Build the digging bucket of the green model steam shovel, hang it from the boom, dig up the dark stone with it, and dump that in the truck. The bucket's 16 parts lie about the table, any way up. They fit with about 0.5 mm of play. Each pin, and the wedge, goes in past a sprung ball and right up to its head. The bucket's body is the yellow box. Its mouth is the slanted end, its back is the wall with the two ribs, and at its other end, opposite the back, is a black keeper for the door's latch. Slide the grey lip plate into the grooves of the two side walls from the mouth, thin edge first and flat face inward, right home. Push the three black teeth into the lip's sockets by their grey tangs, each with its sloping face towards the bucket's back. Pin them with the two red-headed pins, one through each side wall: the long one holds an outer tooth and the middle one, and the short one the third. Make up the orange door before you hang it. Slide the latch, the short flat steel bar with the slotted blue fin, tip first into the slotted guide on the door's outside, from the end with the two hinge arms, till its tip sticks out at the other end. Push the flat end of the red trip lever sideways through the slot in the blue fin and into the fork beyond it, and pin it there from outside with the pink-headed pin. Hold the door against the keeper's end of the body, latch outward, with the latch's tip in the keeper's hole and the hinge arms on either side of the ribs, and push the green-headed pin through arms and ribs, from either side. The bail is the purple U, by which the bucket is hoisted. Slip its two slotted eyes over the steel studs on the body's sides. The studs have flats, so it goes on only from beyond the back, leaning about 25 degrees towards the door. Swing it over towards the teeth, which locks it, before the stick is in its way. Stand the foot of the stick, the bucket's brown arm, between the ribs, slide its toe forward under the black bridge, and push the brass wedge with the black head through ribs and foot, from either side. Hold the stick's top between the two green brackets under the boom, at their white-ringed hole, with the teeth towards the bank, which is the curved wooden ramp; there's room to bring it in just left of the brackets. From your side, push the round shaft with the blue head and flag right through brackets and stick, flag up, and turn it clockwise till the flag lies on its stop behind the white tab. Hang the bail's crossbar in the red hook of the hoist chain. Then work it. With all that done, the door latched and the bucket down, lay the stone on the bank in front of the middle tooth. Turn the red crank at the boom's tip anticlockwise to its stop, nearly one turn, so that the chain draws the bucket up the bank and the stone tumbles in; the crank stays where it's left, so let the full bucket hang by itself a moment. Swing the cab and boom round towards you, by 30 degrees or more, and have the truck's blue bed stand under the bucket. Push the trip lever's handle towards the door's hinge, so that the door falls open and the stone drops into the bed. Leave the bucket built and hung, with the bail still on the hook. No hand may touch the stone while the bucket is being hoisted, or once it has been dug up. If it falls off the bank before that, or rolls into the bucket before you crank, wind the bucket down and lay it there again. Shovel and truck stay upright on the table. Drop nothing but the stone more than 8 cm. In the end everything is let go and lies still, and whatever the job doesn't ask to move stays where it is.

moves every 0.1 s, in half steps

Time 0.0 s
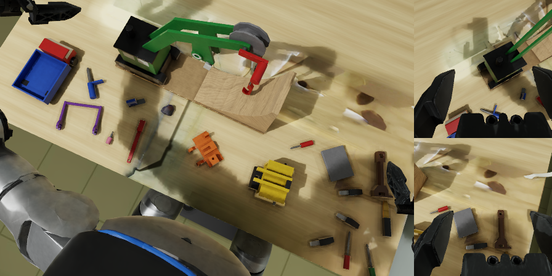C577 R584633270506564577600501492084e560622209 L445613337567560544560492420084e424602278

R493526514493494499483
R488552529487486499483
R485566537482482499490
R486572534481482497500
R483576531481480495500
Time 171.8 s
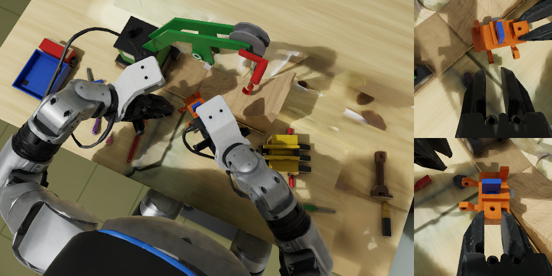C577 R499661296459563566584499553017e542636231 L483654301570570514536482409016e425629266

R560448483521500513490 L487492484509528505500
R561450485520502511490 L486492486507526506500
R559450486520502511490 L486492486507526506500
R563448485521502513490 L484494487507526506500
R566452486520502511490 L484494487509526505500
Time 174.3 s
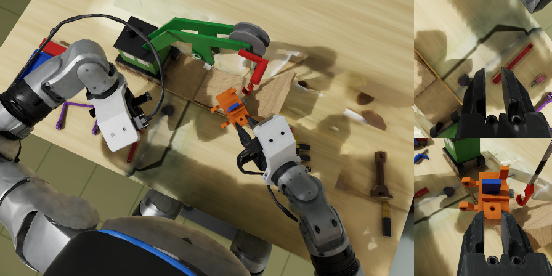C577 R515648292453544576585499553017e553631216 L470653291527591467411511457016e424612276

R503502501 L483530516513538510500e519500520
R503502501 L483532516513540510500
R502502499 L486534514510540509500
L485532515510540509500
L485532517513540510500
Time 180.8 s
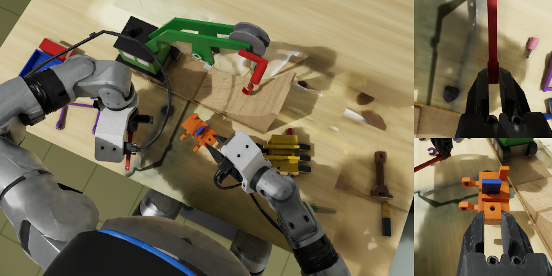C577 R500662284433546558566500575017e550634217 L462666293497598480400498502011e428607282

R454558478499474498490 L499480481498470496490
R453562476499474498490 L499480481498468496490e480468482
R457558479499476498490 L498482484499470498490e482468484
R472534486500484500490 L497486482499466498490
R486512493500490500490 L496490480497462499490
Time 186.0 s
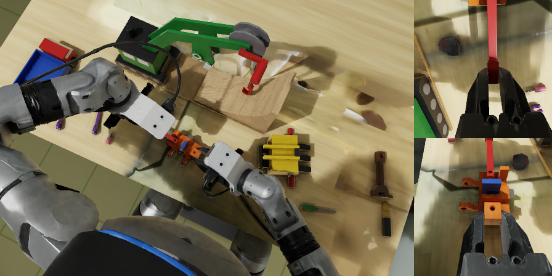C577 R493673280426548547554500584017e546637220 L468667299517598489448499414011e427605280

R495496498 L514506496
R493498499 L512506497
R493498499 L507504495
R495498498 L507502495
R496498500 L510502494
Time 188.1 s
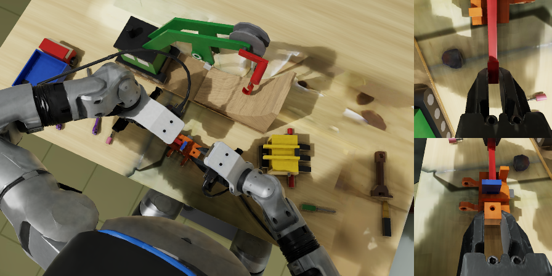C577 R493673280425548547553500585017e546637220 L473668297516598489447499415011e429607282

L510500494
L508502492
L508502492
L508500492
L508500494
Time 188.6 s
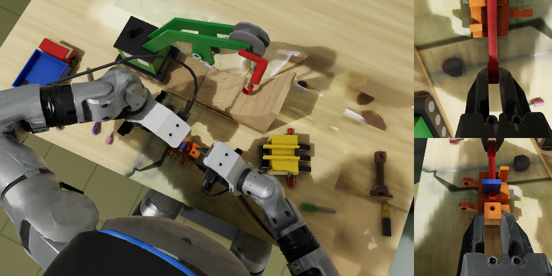C577 R493673280425548546553500585017e546637220 L475668295515598488447498415011e430608283

L510500494
L510502494
L510502494
L511500491
L508500494
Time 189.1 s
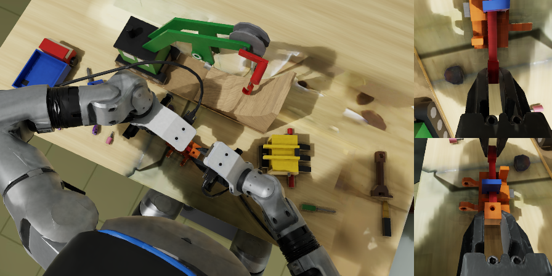C577 R493673280425548546553500585017e546637220 L477668293515598488447498415011e432609284

L508500492
L510502494
L510502494497500499490
L505500496
hold
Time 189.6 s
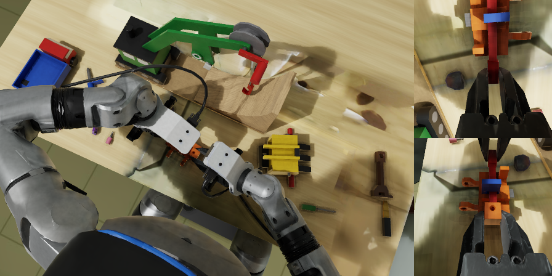C577 R493673280425548546553500585017e546637220 L479668292516598488447498415011e433610285

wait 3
L499500498
L497500499498496501490
L497500499
L497500499
hold
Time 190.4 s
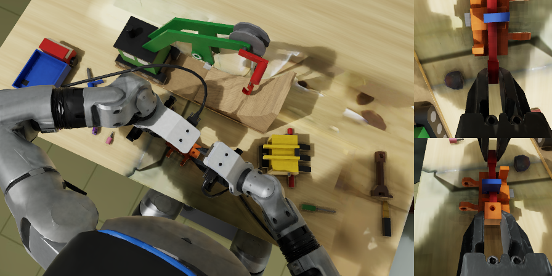C577 R493673280425548546553500585017e546637220 L479668292516598487448497415011e433610284

hold
hold
L497500497
L496500495
L497500497
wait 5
L497480503500500500515
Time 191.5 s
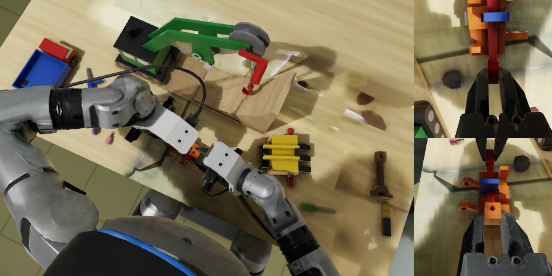C577 R493673280425548546553500585017e546637220 L478668292515598487449497414012e432609284

L495462504500500500515
L486454502504510500512
L479460496509520501500
R496504517497512497490 L471478488514532503500
R491506534496522495490 L470494485519540503500
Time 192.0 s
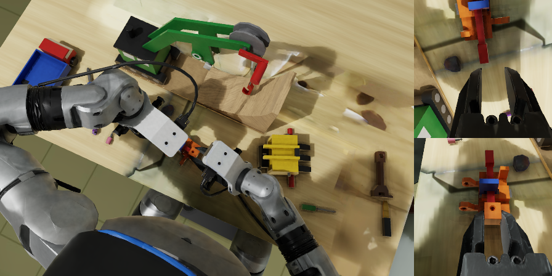C577 R492674282427548548556501583017e546637220 L473660291513599491440501420025e428603281

R494520533496520495490 L468506481519546505500
R501532519498512496490 L465510478518546506500
R506536508499506498490 L466510480518546506500
R503528501 L464512481519546505500
R499516498 L466512482519546505500
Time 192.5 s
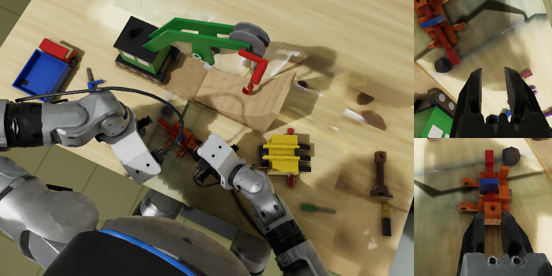C577 R491678285431550553562501579017e542639222 L466662288508600502417508444025e422599276

R500510496 L466512482518546506500
R498504496 L468512485518546506500
R498504496 L467512488518546508500
R499504498 L468512492518546508500
R499504498 L469512493518546506500
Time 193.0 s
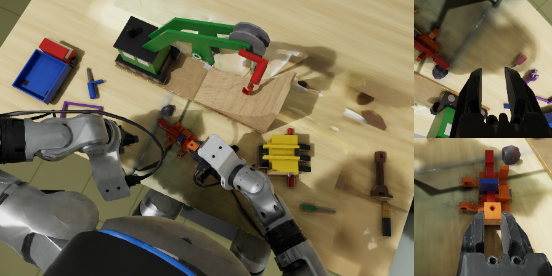C577 R491679285431550553562501579017e542639222 L459663286507599515404511475025e419594270

R498504496 L469512498516544506500
R498504496 L469514498516544506500
R499504498 L468514502516544508500
R498504496 L466514506516544508500
R498504496 L467512505516540508500
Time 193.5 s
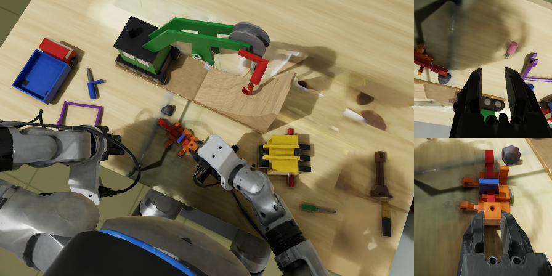C577 R491679285431549553562501579017e542639222 L453665287510596526401508509025e418590266

R498504496 L471512503514534507500
R498504496 L475512502511530506500
R498504496 L480510500505518507500
R498504496 L480510498505516507500
R498504496 L480510498505518507500
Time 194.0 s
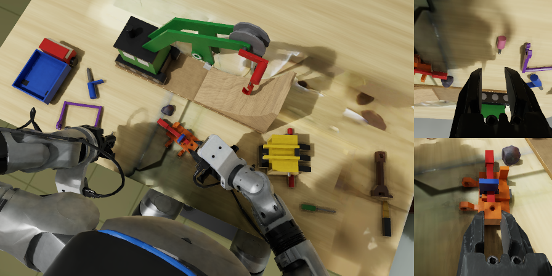C577 R491679286432549554562500579017e542639222 L450666288513594532404504528025e418589264

R501504497 L476510499507522506500
R501504497 L476510499507518506500
R501504497 L481508495502510506500
R501504497 L487506495
R501504497 L489506494
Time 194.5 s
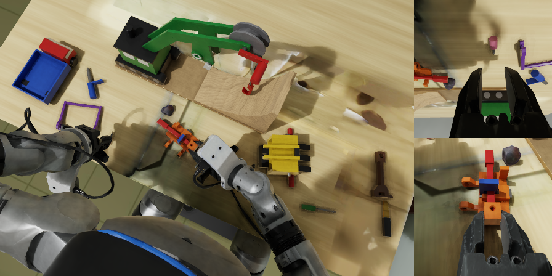C577 R491679285431549554562500579017e542639222 L448667289515593534407502537025e418588264

R501504497 L489506494
L489506494
L489506494
L489506494
L489506494
L491506493
L491506493
L491506493
L491506493
L491506493
L491506493
L491506493
L491506493
L491506493
L493504494
L493504494
L493504494
L493504494
L493504494
L493504494
L493504494
L493504494
L495502498
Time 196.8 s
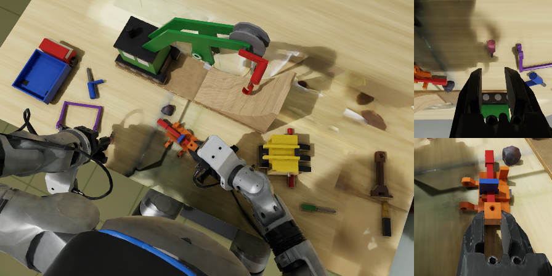C577 R491679285431549554562500579017e542639222 L448667288515593534407501537025e417588264

L497502499
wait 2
L497514497500494500500
L498526494500490500500
L498524494500492500500
L497520499
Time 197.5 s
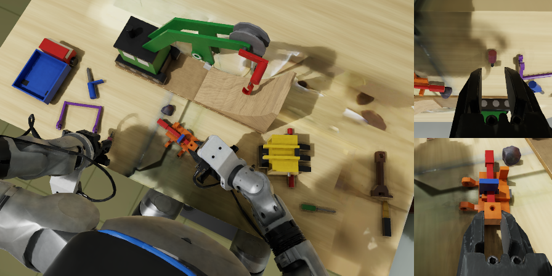C577 R491679285431549554562500579017e542639222 L447671288513593534406501533025e417591265

L496518502
L501520502500498500500
L499514503
L500512500
L500514500
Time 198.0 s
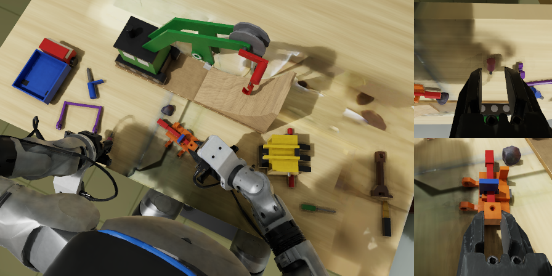C577 R491679285431549554562500579017e542639222 L447674288512593534405501532025e417594267

L502518499
L500516500
L498510501
L498504501
hold
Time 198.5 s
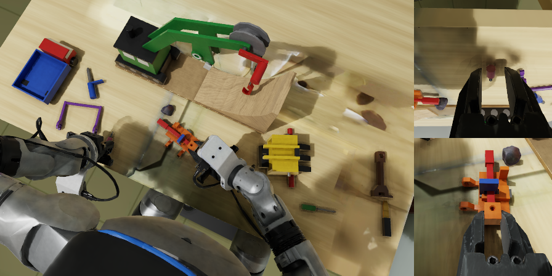C577 R491679285431549554562500579017e542639222 L447676288512593534405501532025e418596268

hold
hold
L502502499500500500475
L502500499500500500475
L500500500500500500488
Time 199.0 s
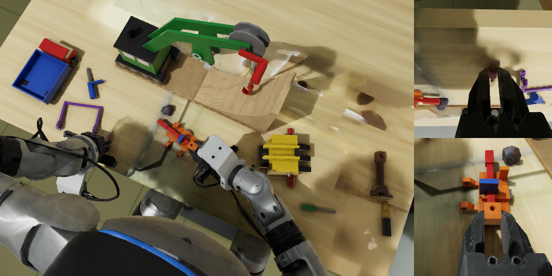C577 R491679285431549554562500579017e542639222 L447676288512593534405501532009e418596268

L499500498500500500492
L500500500500500500492
L499500498500500500492
hold
hold
hold
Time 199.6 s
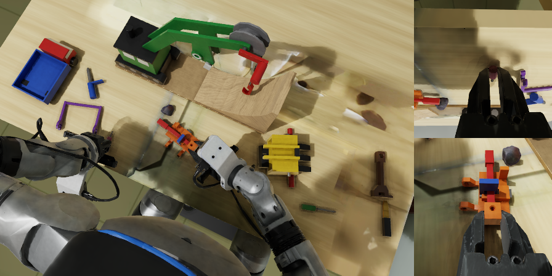C577 R491679285431549554562500579017e542639222 L447676288513593535405501532009e418595268

hold
R510494492499500498514 L502470499497498499492
R522486484500500500505 L506440498494494496492
R516484487 L508448499494494496492
R520478490 L523456493488488486492
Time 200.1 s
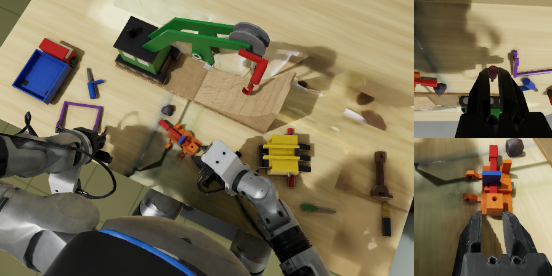C577 R494679282432551552561501579022e544638219 L447669289512593534404502529009e417589264

R523470488 L529454492482478477492
R524464464507506501500 L533442495480470474492
R513456449512510504500 L536446492477470471492
R503460466512508504500 L527466493483480479492
R518456501516512502500 L526472495483480479492
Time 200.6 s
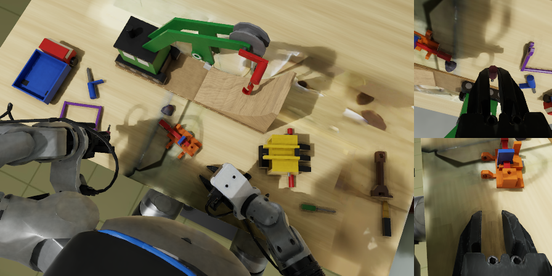C577 R498677271434552554565502576021e548635208 L452659287522595524403520510009e418583259

R541458520516520498500 L528472499483476479492
R536466518514518498500 L531472502480468474492
R516472517512510502500 L531478502478466472492
R502476516510502504500 L531486502479466472492
R501480513508502503500 L532490504479468472492
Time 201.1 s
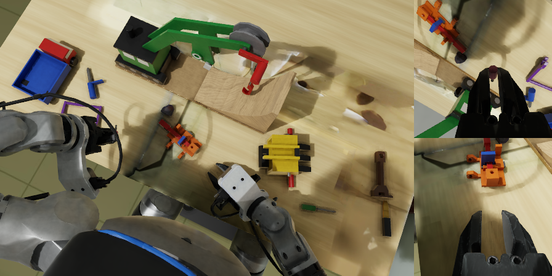C577 R503674273440552561570498571021e549634206 L457655287534593516408536485009e418583258

R501480513508502503500 L534492503479466472492
R501480513508502503500 L532494504479466472492
R501480513508500503500 L532494504479466472492
R498480512508500503500 L533496506479466472492
R498480512508500503500 L533496506479466472492
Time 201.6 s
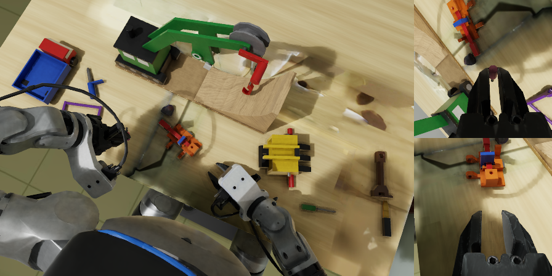C577 R503674273440552561570498571021e549634206 L463655286548587511423548458009e417585260

R501480513508502503500 L531496507480464474492
R501480513508502503500 L530494505480464474492
R501480513508502503500 L530494505478466472492
R498480512508500503500 L532496504478466472492
R498480512508500503500 L532496504479466472492
